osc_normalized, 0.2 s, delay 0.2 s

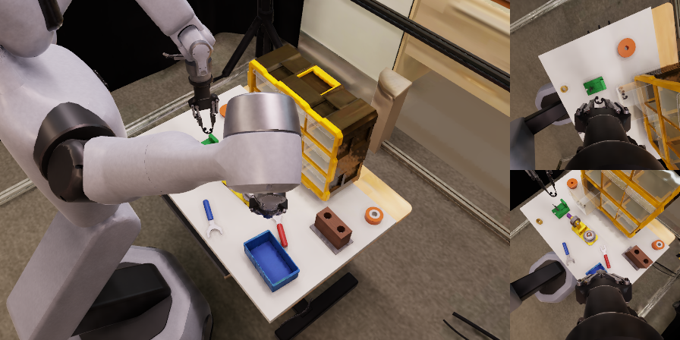R 342 -260 170, 17 20 -97, 77 -64 0, 0. L 414 143 132, -5 -12 -99, 95 -31 -1, 31. Camera -55 -728 1128, 38 50 -78, 79 -61 0

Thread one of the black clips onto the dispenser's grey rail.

[0.000, 0.000, 0.000, 0.000, 0.000, 0.000, 1.00, -0.033, 0.023, -0.016, 0.006, 0.005, -0.234, 1.00]
